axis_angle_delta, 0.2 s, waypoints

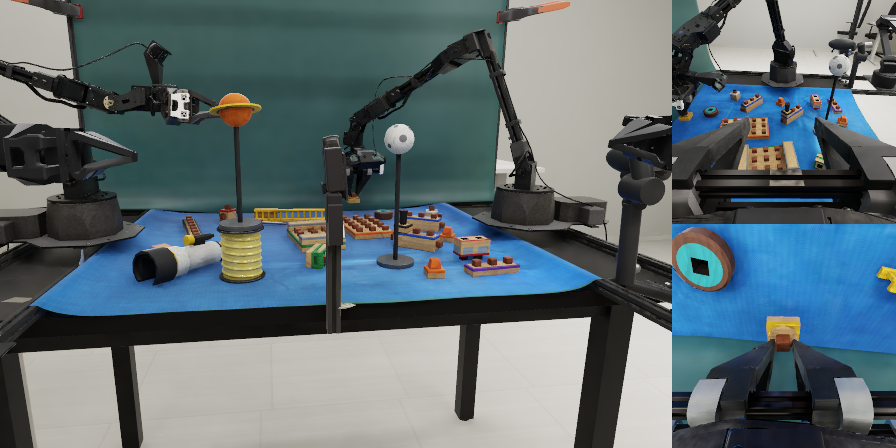R 311 -133 67, 24 2 -97, -13 99 -1, 12. L -1 185 287, 0 -100 -5, -100 -1 4, 56. Camera -979 107 274, 96 -14 -22, -15 -99 0

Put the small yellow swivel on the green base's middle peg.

right position: -3.8 2.2 1.8; rotation: 0.70 -0.11 0.71 1.6; gripper: 0.0
left position: 0.0 0.0 0.0; rotation: -0.95 0.25 0.16 0.1
